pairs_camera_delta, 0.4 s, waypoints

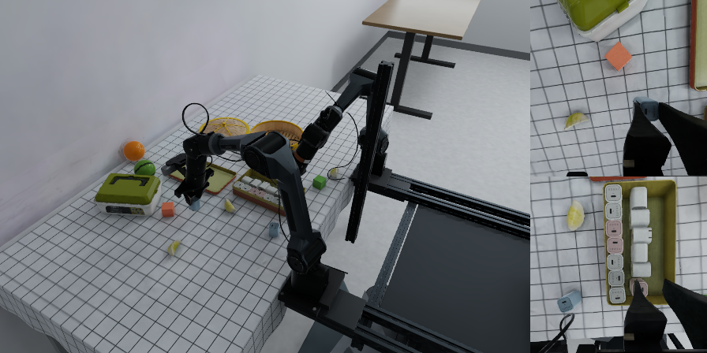R 74 22 1276, -28 64 71, 54 -51 67, 35. L -225 66 1213, -19 70 69, 61 -47 64, 29. Camera 875, 1 -79 -61

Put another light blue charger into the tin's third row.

R: position x=+20 y=-96 z=+79 rotation rx=+0.0 ry=+4.9 rz=+2.4 grip=+15 | L: position x=+74 y=-84 z=+66 rotation rx=+0.9 ry=+31.8 rz=+25.2 grip=-12
